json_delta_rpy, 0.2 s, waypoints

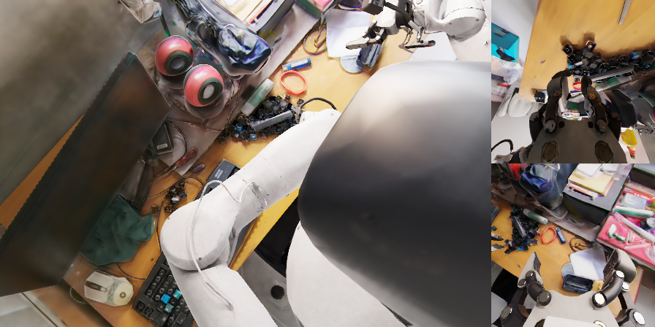R 256 -455 167, 77 29 -57, 36 -93 1, 120. L 201 -206 71, 14 -21 -97, 85 53 1, 20. Camera 202 71 1008, 8 -13 -99, -83 -55 0

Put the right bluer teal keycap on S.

{"left": {"position": {"x": 0.9, "y": -23.9, "z": -10.3}, "rotation": {"roll": 0.0, "pitch": 0.3, "yaw": 1.9}, "grip": 0.16}}
